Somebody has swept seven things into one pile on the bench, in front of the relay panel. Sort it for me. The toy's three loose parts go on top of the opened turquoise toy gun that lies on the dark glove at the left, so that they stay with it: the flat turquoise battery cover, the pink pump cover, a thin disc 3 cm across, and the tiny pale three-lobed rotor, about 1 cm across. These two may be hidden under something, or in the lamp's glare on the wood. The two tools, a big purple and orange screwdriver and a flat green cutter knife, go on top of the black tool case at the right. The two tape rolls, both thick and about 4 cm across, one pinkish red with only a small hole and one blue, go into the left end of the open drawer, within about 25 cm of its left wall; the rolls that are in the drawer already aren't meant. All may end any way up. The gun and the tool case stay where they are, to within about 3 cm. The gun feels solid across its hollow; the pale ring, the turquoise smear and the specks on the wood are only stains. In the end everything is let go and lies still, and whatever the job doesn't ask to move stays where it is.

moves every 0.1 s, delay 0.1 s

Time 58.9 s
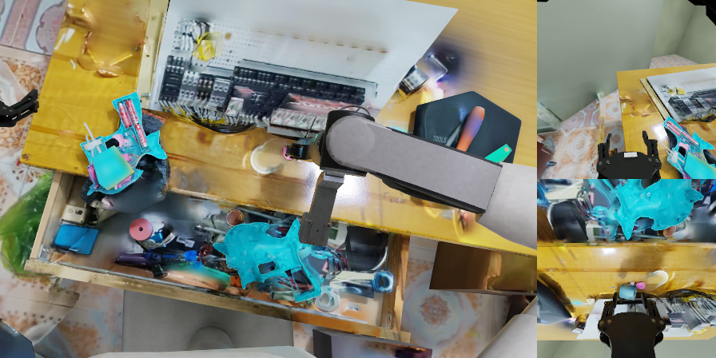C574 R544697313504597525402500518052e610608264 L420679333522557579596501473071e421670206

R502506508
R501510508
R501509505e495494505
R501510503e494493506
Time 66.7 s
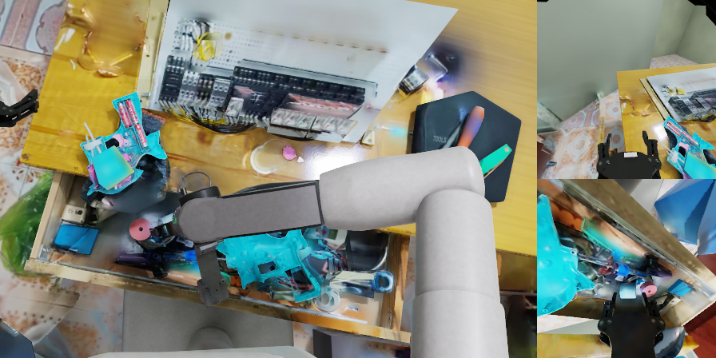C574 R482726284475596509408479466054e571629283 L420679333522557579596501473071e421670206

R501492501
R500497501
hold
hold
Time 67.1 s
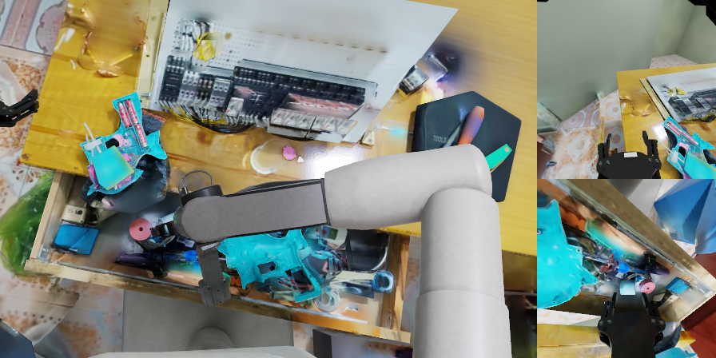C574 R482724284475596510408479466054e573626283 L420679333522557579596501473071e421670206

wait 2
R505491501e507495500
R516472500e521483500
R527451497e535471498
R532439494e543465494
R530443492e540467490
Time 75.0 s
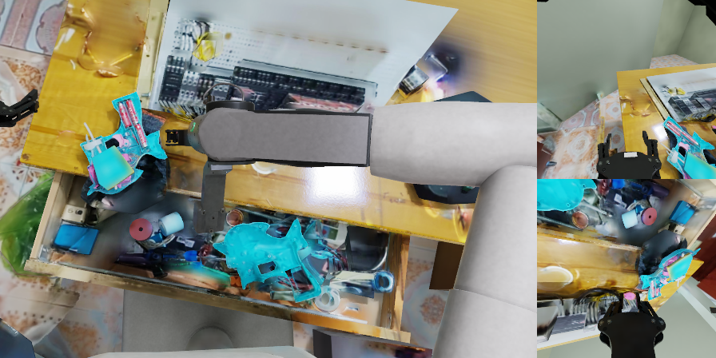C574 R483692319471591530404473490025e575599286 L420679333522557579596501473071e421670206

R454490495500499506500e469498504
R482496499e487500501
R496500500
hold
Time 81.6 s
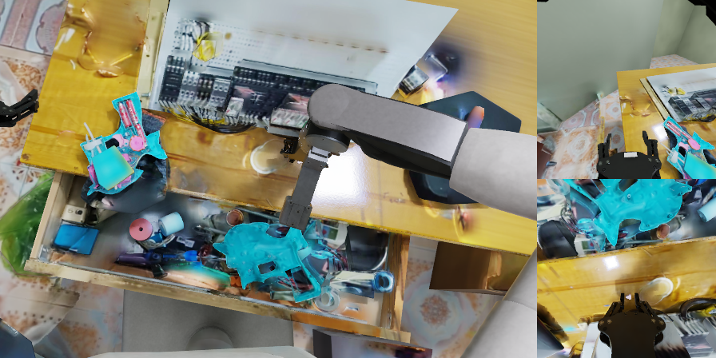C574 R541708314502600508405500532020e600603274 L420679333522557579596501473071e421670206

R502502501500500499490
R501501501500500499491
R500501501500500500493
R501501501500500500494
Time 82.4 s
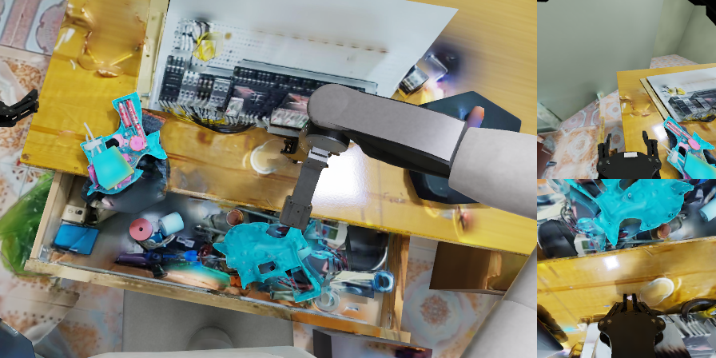C574 R541708314503600508405500532010e600602274 L420679333522557579596501473071e421670206

R499485497
R498485496e501486498
R497487494e500485499
R498487493
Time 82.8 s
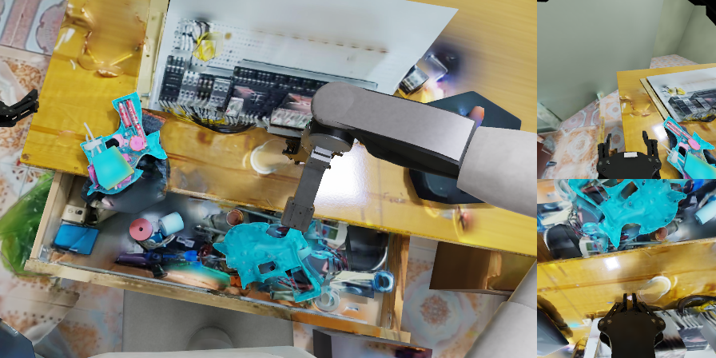C574 R541704312503600508405500532010e601599273 L420679333522557579596501473071e421670206

R497489490
R498490489
R498494493
R499497498
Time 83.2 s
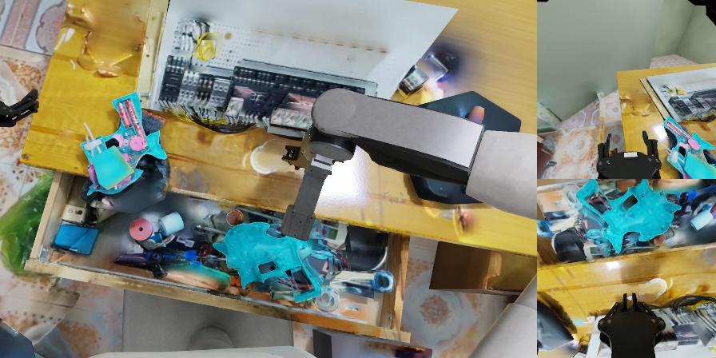C574 R541701308503600508405500532010e602597272 L420679333522557579596501473071e421670206

R499498500
R499498500e498495501
R499498500
R499498501
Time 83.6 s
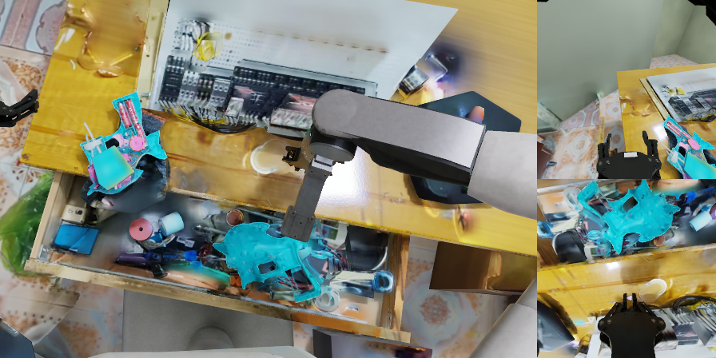C574 R541700308503600508405500532010e602596272 L420679333522557579596501473071e421670206

hold
hold
R494499502e496498503
R481499507500498502500e486496510
R463498517501496505500e473493517
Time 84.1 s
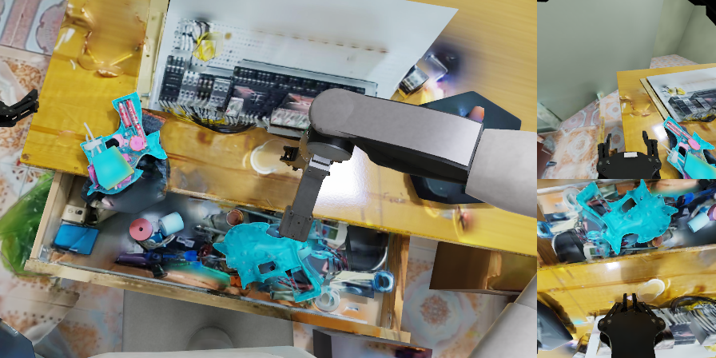C574 R538700309502600508405499531010e599595273 L420679333522557579596501473071e421670206

R445496522501494507500e459491523
R430494523502492508500e448490525
R418491522502491509500e439489523
R410488516502491510500e434490518
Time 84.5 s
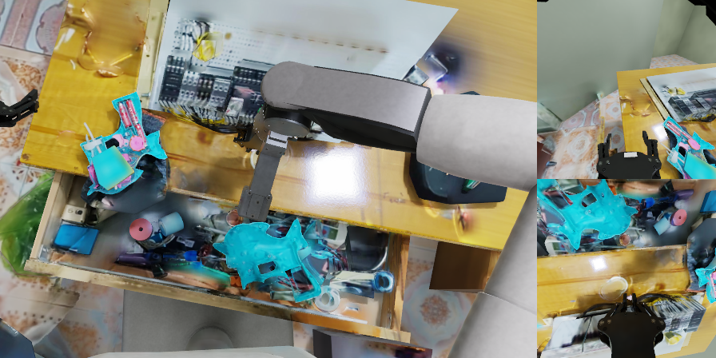C574 R513698317489599508403488522010e583592282 L420679333522557579596501473071e421670206

R406486510503492511500e434491511
R409485502502492511500e437492505
R421485497502492509500e445494500
R439487496502494507500e458496497
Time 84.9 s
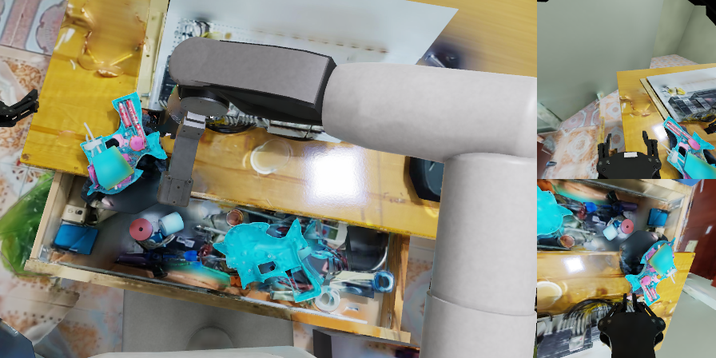C574 R476692320472596508405471511010e559589287 L420679333522557579596501473071e421670206

R463492496501497504500e475498497
R486497500e490499499
R497499502
R500499503
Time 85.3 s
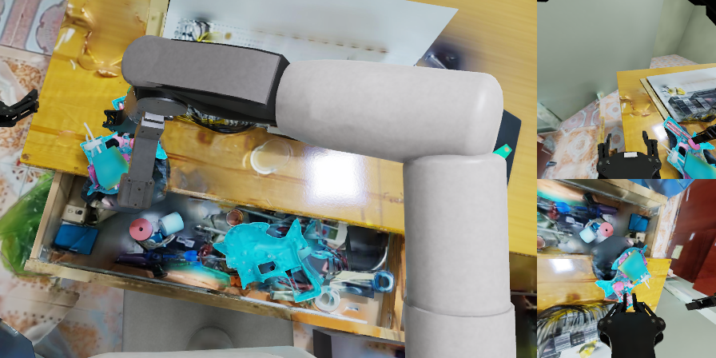C574 R463690319467594508406466506010e549588287 L420679333522557579596501473071e421670206

R500499503
R500499502
hold
hold
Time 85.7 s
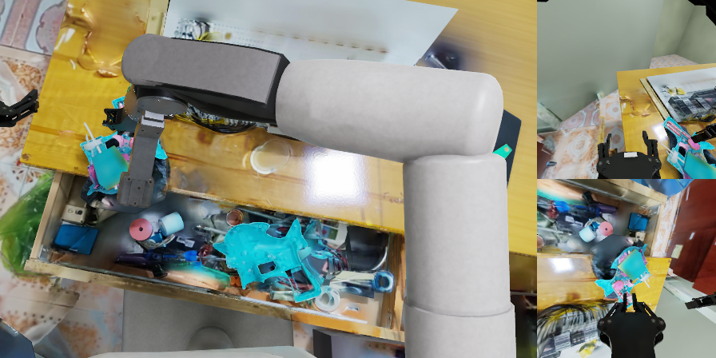C574 R463690319467594508406466507010e549588287 L420679333522557579596501473071e421670206

R500504505
R501508509
R502511510
R502512509e505520504
R502512509e506522504
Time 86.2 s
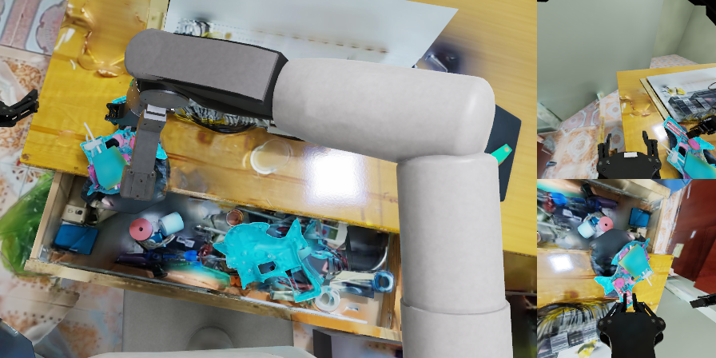C574 R463692323467594509406467506010e548590287 L420679333522557579596501473071e421670206

R501511508
R501507505
R500506502
R500507499e505513502
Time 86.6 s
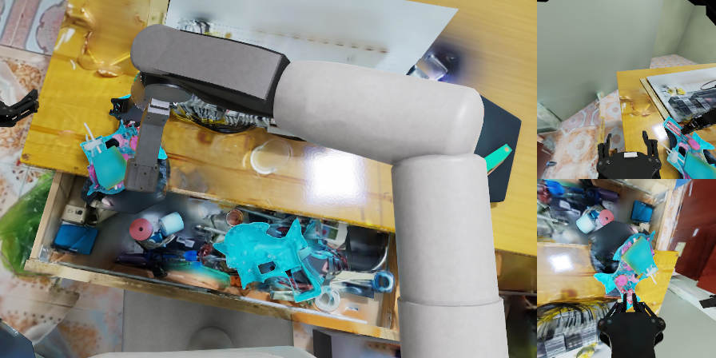C574 R463695326467594509406466507010e549596288 L420679333522557579596501473071e421670206

R501506500e506511502
R500503499
R501501500500500501514
R501500500500500501513
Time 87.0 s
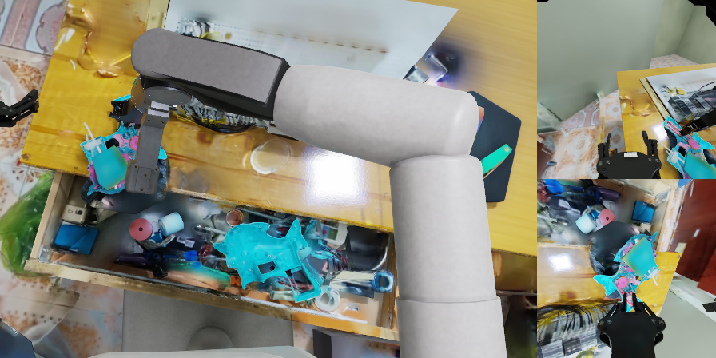C574 R463697325467594509406466506012e550599289 L420679333522557579596501473071e421670206

R501501500500500500509
hold
hold
hold
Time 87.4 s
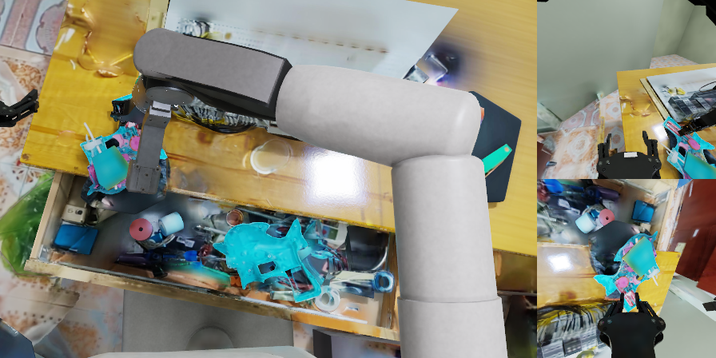C574 R464697325466594509406466506023e551599289 L420679333522557579596501473071e421670206

hold
R500494498
R500488497
R499489498
R499491496
R499491491e508502501
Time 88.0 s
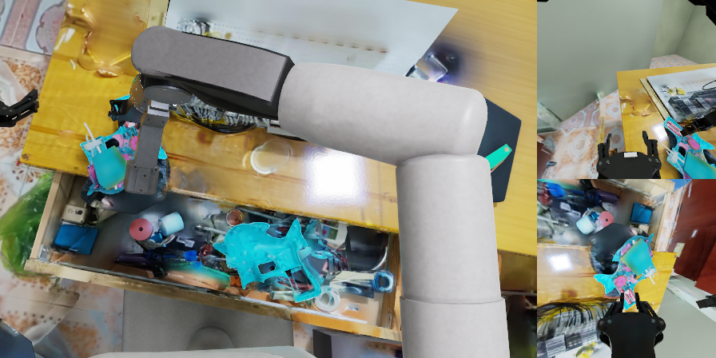C574 R463694324466594509406466506023e551597289 L420679333522557579596501473071e421670206

R499492492e509504501
R498493490499500501540
R499493488499500500540
R499493491500500500533
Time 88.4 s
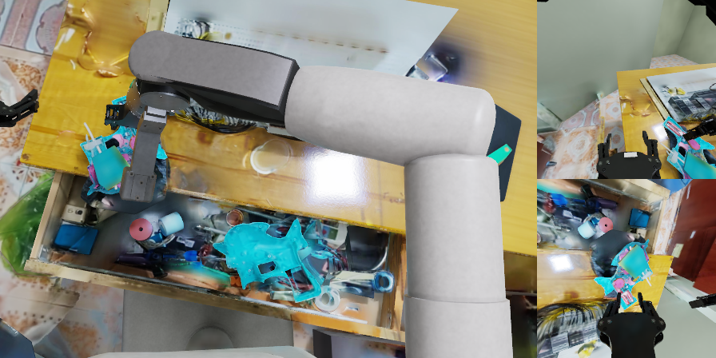C574 R463691321467594509406466506046e554598289 L420679333522557579596501473071e421670206

R500496497500500500514
R501499500500500500505e503503500
hold
hold
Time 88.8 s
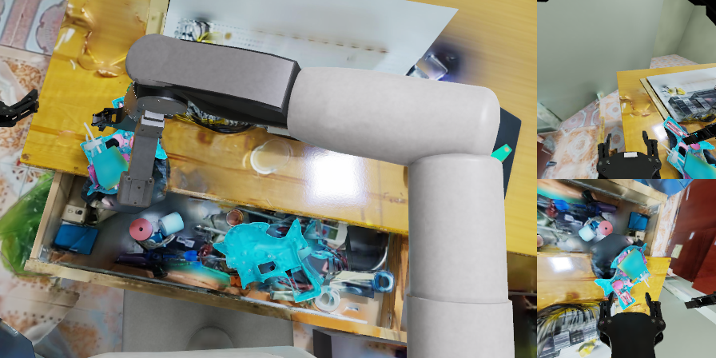C574 R462690319467594509406466506069e554597289 L420679333522557579596501473071e421670206

hold
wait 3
R500489500e502496500
R499470500e506488499
R498464501e507485498
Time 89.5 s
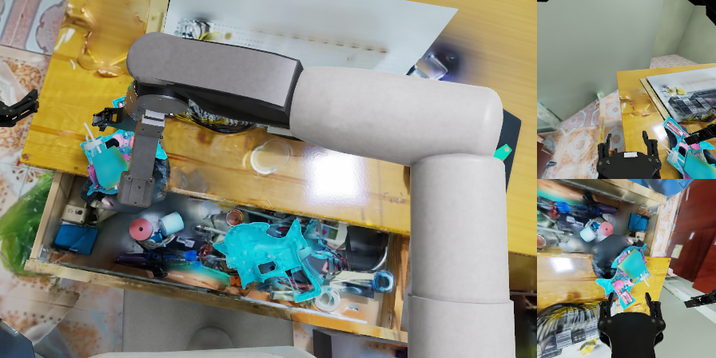C574 R463687319467594508406467507069e555597289 L420679333522557579596501473071e421670206

R498478502e504491499
R500494500
hold
hold
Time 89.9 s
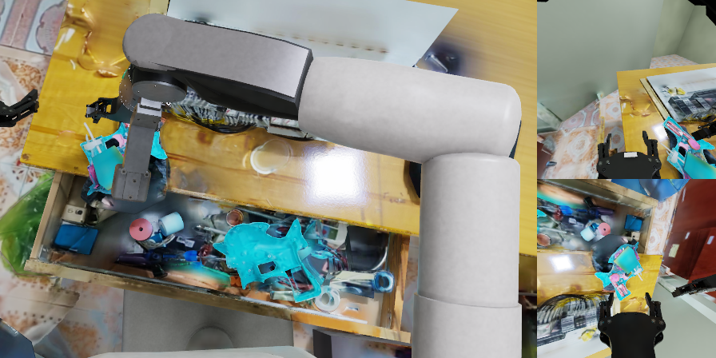C574 R462680319466594509406466507069e557593288 L420679333522557579596501473071e421670206

hold
hold
hold
hold
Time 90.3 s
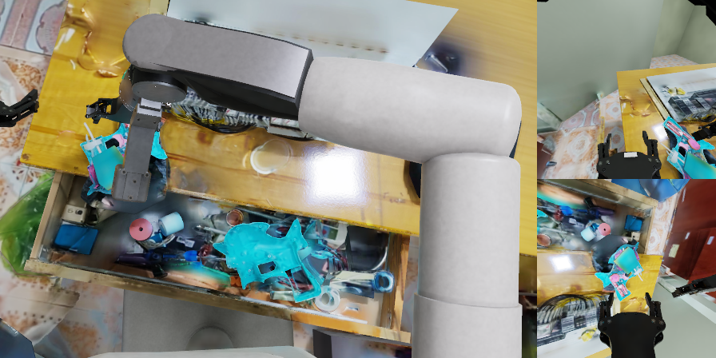C574 R462680319466594509406466506069e557593288 L420679333522557579596501473071e421670206

hold
hold
hold
hold
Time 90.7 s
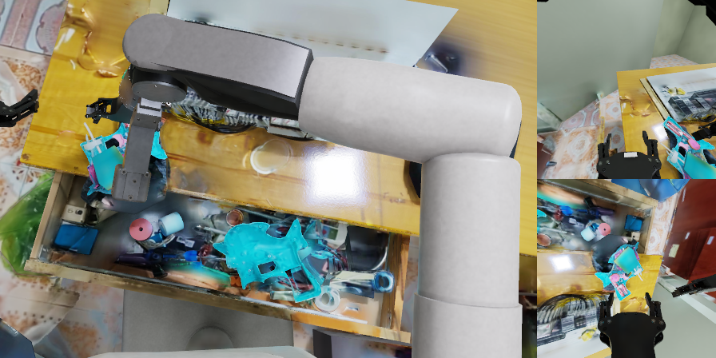C574 R462680319466594509406466506069e557593288 L420679333522557579596501473071e421670206

hold
hold
hold
hold
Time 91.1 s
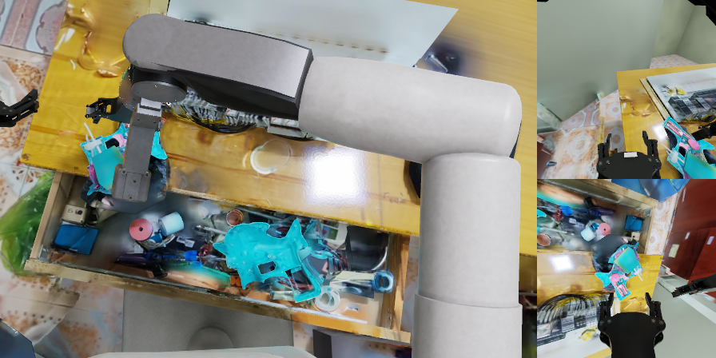C574 R462680319466594509406466506069e557593288 L420679333522557579596501473071e421670206

done
